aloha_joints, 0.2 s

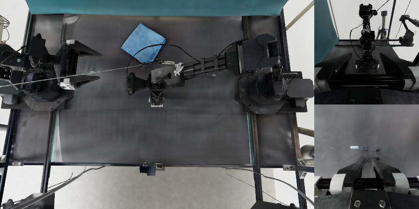R joints 1 30 1 1 59 0, -13 -14 12, 0 0 -100, 100 1 0, 18. L joints -2 -55 68 -1 -12 0, -4 175 295, -2 -100 -1, -100 2 1, 69. Camera -268 -18 925, 22 1 -98, 1 -100 0
[-0.027, -0.968, 1.188, -0.013, -0.207, 0.004, 0.99, 0.022, 0.530, 0.014, 0.010, 1.029, 0.003, 0.26]

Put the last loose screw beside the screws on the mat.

[-0.027, -0.968, 1.188, -0.013, -0.207, 0.004, 0.99, 0.023, 0.476, -0.007, 0.010, 1.105, 0.005, 0.65]
